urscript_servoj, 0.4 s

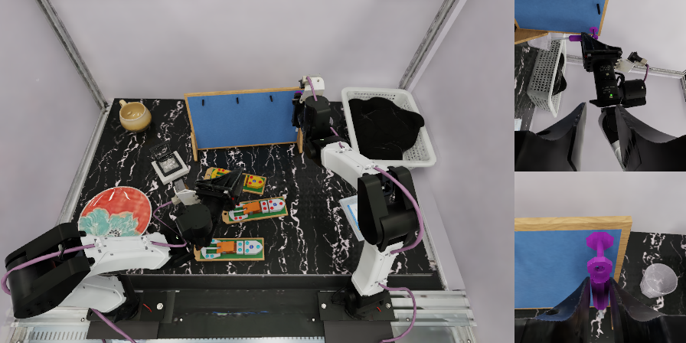R joints 17 108 74 20 11 2, 548 -171 208, 97 10 -21, 10 -99 1, 17. L joints -59 81 28 51 -44 -101, 282 13 232, 96 -27 -1, 5 17 98, 29. Camera -124 -21 889, 54 -2 -84, 0 -100 2
servoj([0.2935, 1.8830, 1.2972, 0.3571, 0.1907, 0.0356]) # right
rq_move(205) # right
servoj([-1.0268, 1.4116, 0.4961, 0.8982, -0.7615, -1.7626]) # left
rq_move(167) # left

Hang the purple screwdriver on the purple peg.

servoj([0.2914, 1.8928, 1.3111, 0.3566, 0.1892, 0.0348]) # right
rq_move(252) # right
